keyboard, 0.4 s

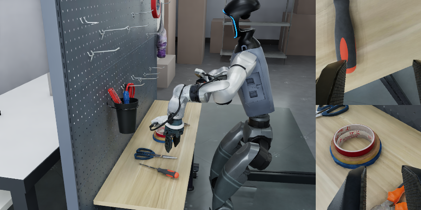R 164 490 1434, -76 36 -55, -58 1 81, 24. L 51 560 1007, -8 99 8, 59 -2 81, 44. Camera 664, 0 36 93, 100 0 0

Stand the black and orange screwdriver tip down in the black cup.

L> d2 r1 s12 l1
